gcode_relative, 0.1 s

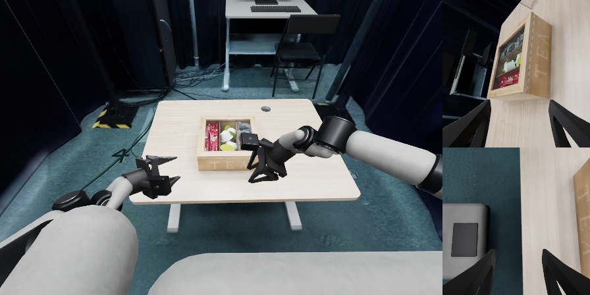R 441 -26 159, -1 59 -81, 100 0 -1, 45. L 452 193 170, 62 -73 -31, -55 -11 -83, 56. Base. Camera 64 62 653, 70 0 -72, -1 -100 0

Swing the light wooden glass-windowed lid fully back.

T1 G91 G1 X0.0 Y0.0 Z0.0 A0.0 B0.0 C0.0 S45.9
T2 G91 G1 X0.0 Y0.0 Z0.0 A0.0 B0.0 C0.0 S56.1
M100 (base) 5.0 -0.1 0.0
